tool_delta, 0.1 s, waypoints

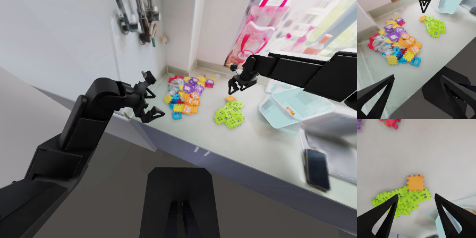R 330 405 423, 0 100 2, 92 0 38, 78. L -82 318 252, 63 70 33, 46 0 -89, 99. Base. Camera 482, 1 86 51, 100 -1 0

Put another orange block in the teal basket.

R500501512500502498501 L501501500500500500500 B500500500
